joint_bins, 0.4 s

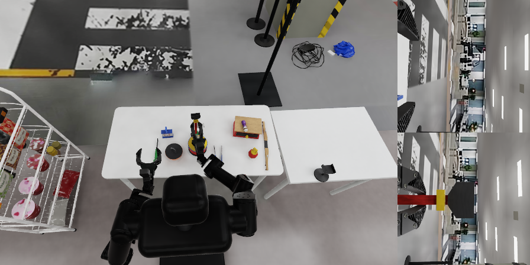R joints -27 -19 61 -66 -28 -30 -39, 635 -67 212, 98 10 18, 10 -99 0, 16. L joints 29 19 -12 -117 9 -11 21, 467 229 241, 99 4 12, 4 -100 -4, 84. Camera -103 -36 1395, 49 -3 -87, -5 -100 1

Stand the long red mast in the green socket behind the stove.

128 130 128 134 128 125 129 0 128 128 128 128 128 128 128 255
